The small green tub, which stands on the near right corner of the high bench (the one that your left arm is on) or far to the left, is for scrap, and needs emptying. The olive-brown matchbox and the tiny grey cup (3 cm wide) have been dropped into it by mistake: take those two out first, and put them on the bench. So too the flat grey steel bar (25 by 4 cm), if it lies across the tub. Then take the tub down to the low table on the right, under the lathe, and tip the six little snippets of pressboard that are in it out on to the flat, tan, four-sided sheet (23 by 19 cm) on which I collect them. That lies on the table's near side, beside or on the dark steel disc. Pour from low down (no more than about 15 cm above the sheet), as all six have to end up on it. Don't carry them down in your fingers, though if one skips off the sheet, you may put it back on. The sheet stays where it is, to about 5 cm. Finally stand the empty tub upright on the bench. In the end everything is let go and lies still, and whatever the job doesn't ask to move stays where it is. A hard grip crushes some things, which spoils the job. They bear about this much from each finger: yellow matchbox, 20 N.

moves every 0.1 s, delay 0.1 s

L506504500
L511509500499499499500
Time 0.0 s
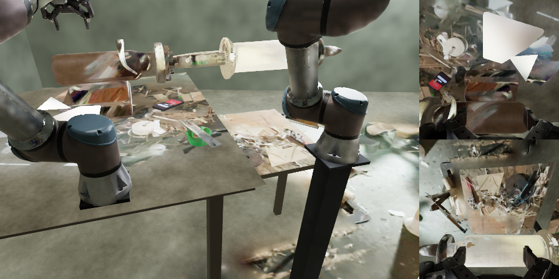C530 R608536562489586549403501476088 L387541505488589545403500474087

L527522500496498498468
L542533499494496498468
L560547499492495497468
L573557498490493496490
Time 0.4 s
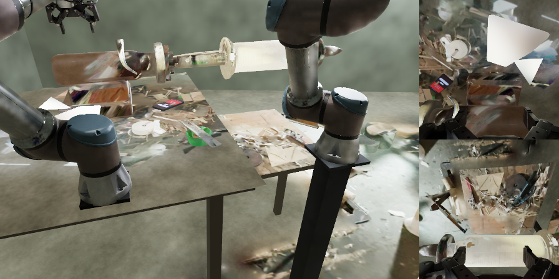C530 R608536562489586549403501476088 L393545505488590542404500473081

L582564498489493496481
L587568498489492495500
L589570497488492495500
L591571497488492495500
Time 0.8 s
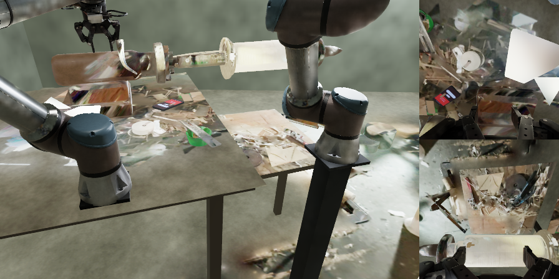C530 R608536562489586549403501476088 L411560505490594534406502467055

L591572497488492495500
L592572497488492495500
L593572497488492495500
L593572497488492495500
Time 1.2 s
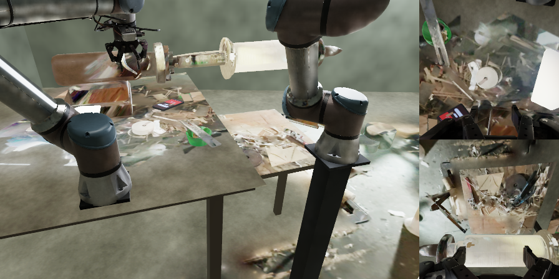C530 R608536562489586549403501476088 L433577505492597524408502461056

L593572497488492495500
L593572496488491495500
L591572496488492495500
L590571496488492495500
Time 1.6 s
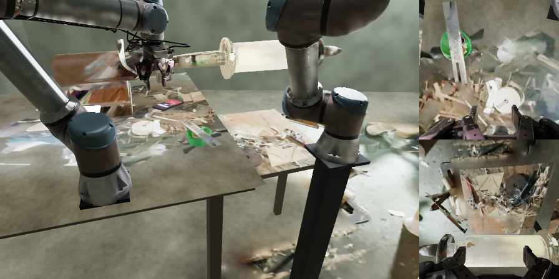C530 R608536562489586549403501476088 L456594505495599514411502454056

L581564497489493496500
L573558497490493496500
L557545498492495497500
L544533499494496498500
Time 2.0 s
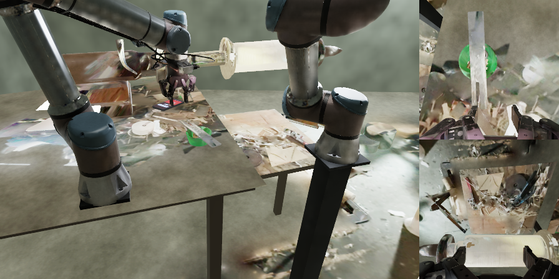C530 R608536562489586549403501476088 L475610504498600504414501449056

L528521499496497498500
L517512500
L510506500
L505503500
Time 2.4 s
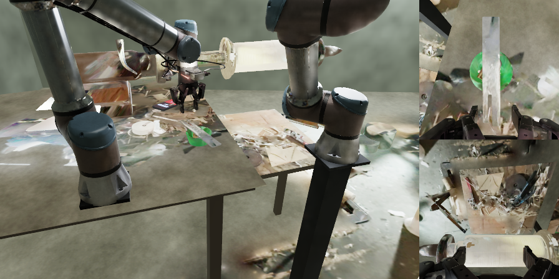C530 R608536562489586549403501476088 L483616504500600500416500446056

L503501500
L502500500
hold
hold
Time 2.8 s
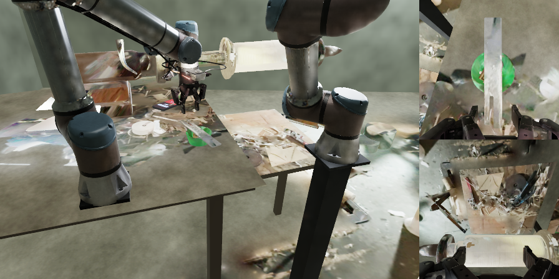C530 R608536562489586549403501476088 L484616504500600500416500446056

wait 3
L500504500
L499509500
L499521500
L498532499500499501500
L498537499
L498540499
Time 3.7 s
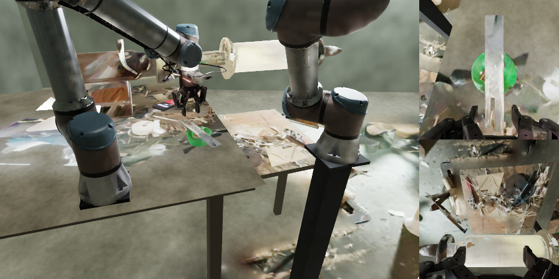C530 R608536562489586549403501476088 L484620504500600500416500446056

L498536500
L498532500
L498525500
L498519500
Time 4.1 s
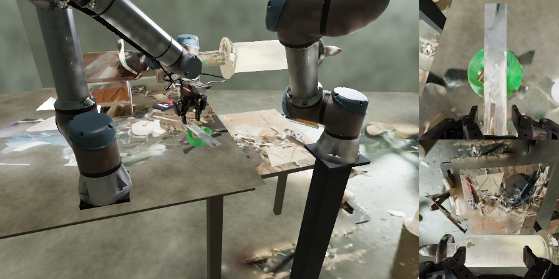C530 R608536562489586549403501476088 L484629504500600500416500445056

L498513500
L499508500
L499505500500499500474
L499503499500499500474
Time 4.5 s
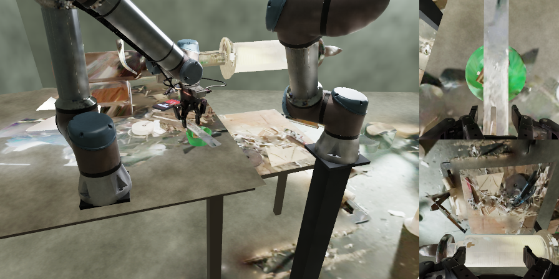C530 R608536562489586549403501476088 L484632504500600500416500445056

L498502499500499500474
L498502499
L498493499500500500486
L499485500500500500489
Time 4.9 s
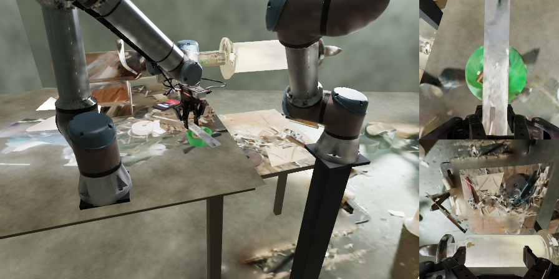C530 R608536562489586549403501476088 L484633504500600500417500444040

L499478500500500500489
L500472501500500500489
L501477501
L501483501
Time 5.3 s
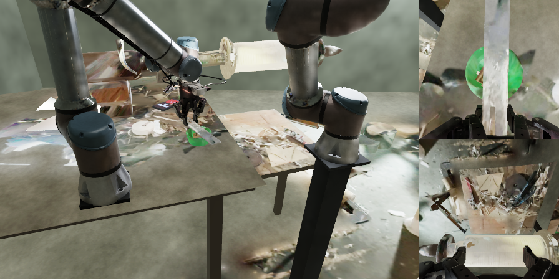C530 R608536562489586549403501476088 L484630504500600500417500444041

L501489501
L501493501
L501496501
L501497501
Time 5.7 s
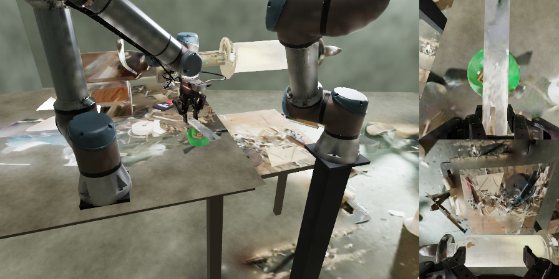C530 R608536562489586549403501476088 L484626504500600499417499444041

hold
hold
hold
hold
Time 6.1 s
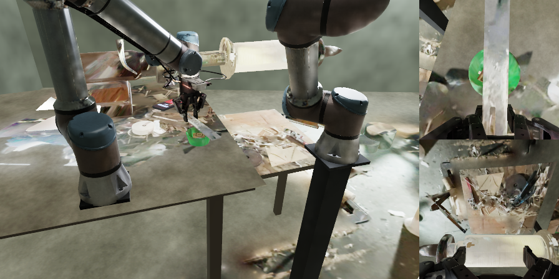C530 R608536562489586549403501476088 L484625504500600500417500444041

hold
L496501496
L492501491
L481501479
L472501467
L461501454
L453501444
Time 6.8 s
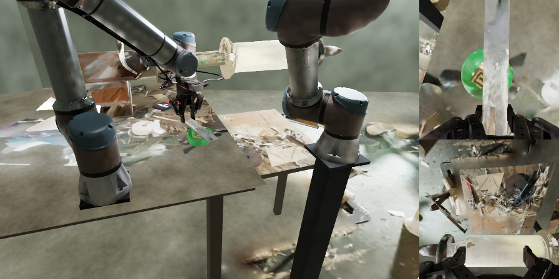C530 R608536562489586549403501476088 L481625500500600500417500444041

L451506442
L452511444
L461524455
L470536466
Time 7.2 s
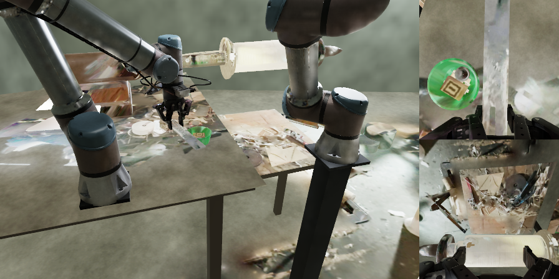C530 R608536562489586549403501476088 L470626487500600500417500444041

L481543478
L489546487
L494539493
L496531496
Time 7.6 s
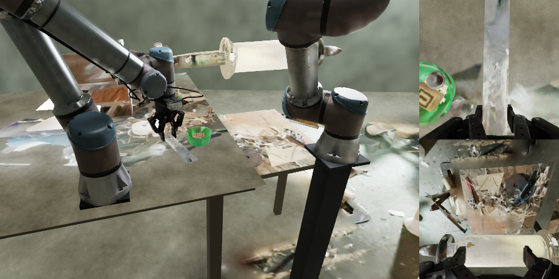C530 R608536562489586549403501476088 L464635481500600500417500444041

L498521497500500500515
L498513498500500500515
L499507498500500500515
L499504499500500500515
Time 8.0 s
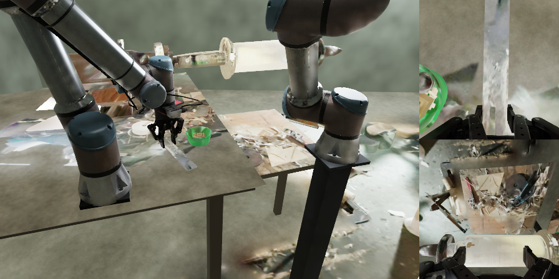C530 R608536562489586549403501476088 L464641480500600500417500444043

L499502499500500501511
L499502499
hold
hold
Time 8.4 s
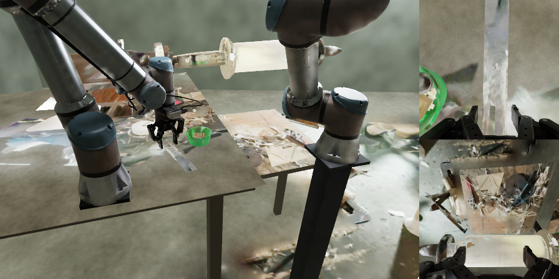C530 R608536562489586549403501476088 L464641480500600500417500444055

hold
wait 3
L500489500
L500478500
L506457503500503499500
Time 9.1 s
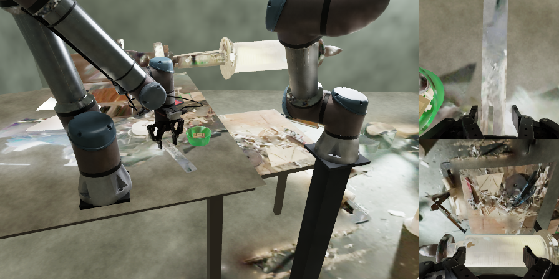C530 R608536562489586549403501476088 L463641480499600500417499444056

L511439505500505499500
L529441514500515499500
L546448521500523499500
L561460527500531499500
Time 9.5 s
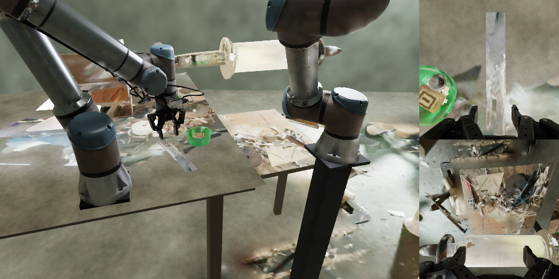C530 R608536562489586549403501476088 L466630481499600500414499449056

L571470532500536499500
L569479531500535500500
L565484529500533500500
L552489523500526500500
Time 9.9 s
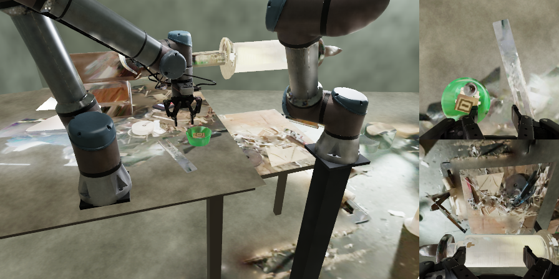C530 R608536562489586549403501476088 L481622488500600500404500474056

L540492518500520500500
L526495511500513500500
L515497507500508500500
L508498504500504500500
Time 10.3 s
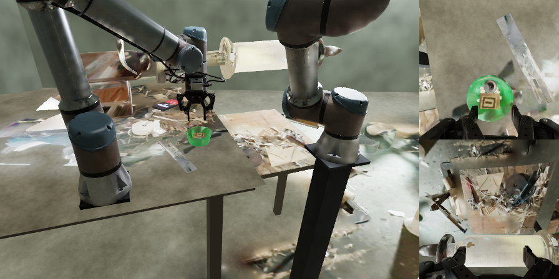C530 R608536562489586549403501476088 L491620493499600500400499492056

L504499502
L503499501
L502499501
hold
